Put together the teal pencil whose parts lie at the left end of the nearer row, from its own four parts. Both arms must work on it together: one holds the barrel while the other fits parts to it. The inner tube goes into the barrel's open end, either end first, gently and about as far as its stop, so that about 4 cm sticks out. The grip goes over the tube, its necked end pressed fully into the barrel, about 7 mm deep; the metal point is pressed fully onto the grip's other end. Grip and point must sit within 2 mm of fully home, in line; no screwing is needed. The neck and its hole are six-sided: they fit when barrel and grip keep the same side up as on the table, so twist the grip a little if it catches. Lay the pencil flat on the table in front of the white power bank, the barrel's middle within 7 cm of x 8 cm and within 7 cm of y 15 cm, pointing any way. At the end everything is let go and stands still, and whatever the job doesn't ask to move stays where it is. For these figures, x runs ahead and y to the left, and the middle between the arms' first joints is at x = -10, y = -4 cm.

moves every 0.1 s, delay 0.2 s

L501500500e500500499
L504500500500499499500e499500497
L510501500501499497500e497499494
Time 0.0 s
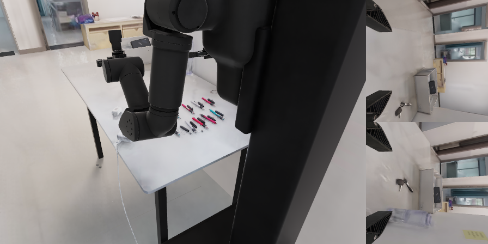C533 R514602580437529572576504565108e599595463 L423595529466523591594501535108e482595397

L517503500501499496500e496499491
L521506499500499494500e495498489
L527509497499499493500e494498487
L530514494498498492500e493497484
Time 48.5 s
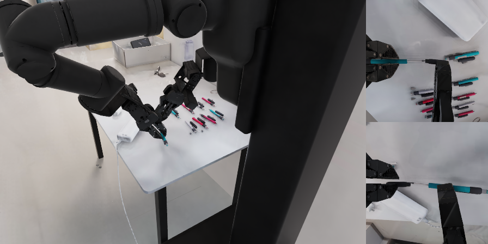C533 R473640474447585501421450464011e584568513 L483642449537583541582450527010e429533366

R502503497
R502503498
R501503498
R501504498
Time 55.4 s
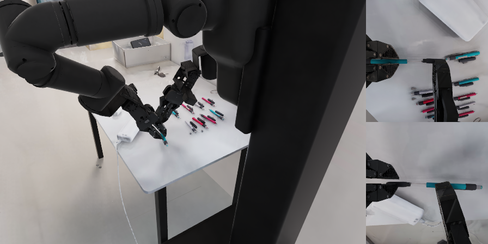C533 R474642473451586490419450470011e584567513 L483642449537584541582450527010e429533366

R497500509
R497500510
R496500511 L501501498
R496499512 L501501498
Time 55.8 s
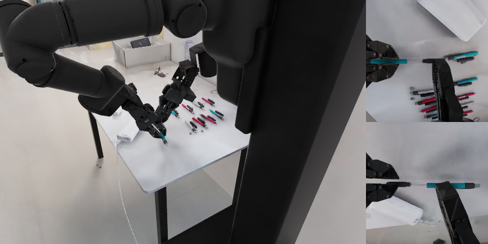C533 R474643474453587484418450472011e584566514 L482642450537583541582450527010e429533366

R496499509 L501501498
R497499506
R498499504
R498499504
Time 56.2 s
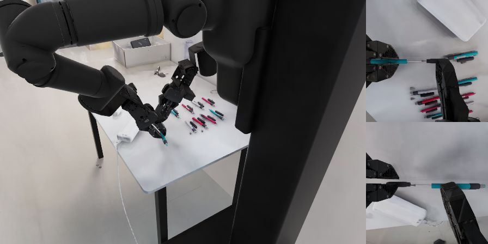C533 R473643476453587484418450473011e584565515 L482642450537583541582450527010e429533366

R498499504
R498499504
R498499504
R499499503
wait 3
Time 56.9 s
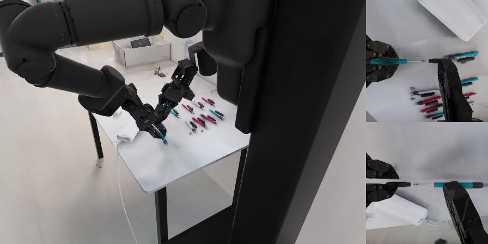C533 R473643477452586484418450473011e584565515 L482642449537583541582450527010e429533366

hold
R501497497507500502491
R502494493514500504491
R506497483512499503491
R506500482508499502491
R504500488505499502491
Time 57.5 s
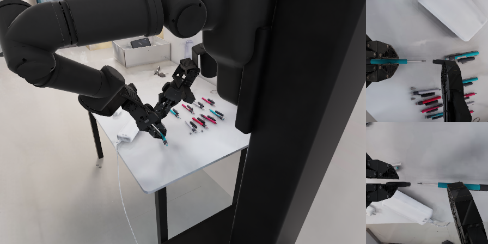C533 R473640477448585499420450466011e584566514 L482642449537583541582450527010e429533366

R504501490
R504502491
R503503493
R502504495
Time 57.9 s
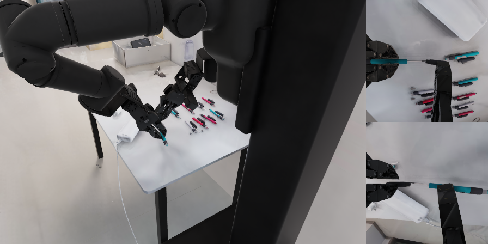C533 R473640475446584502421450463011e584567513 L482642449537583541582450527010e429533366

R502504496
R502504496
R501504496
R501504497
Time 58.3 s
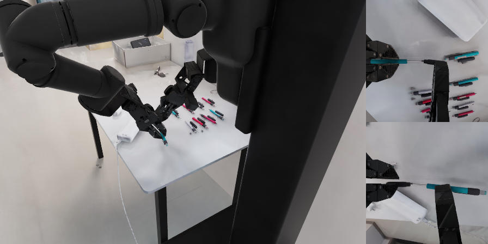C533 R474640474446584502421450463011e584568513 L482642449537583541582450527010e429533366

R501504497498500499491
R501504497496500498491
R501503497491499496491
R501503498488499496491
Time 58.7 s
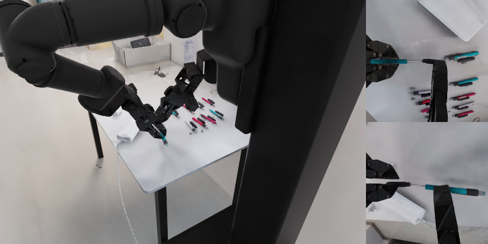C533 R474641473447585501421450464011e584568512 L483642449537583541582450527010e429533366

R500501501493500498491 L498498503
L499499503
hold
R501501498
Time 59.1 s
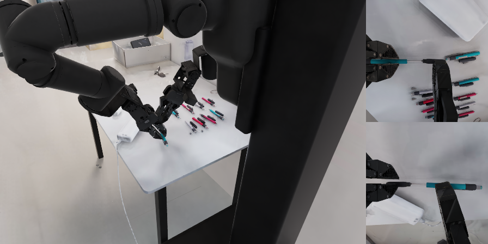C533 R474642473450586491419450470011e584567513 L483642449537583541582450527010e429533366

R501501498
R500501498
R500501498
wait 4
R499501502496500499491
R499502505494500498491
R498501508495500498491
R497500510
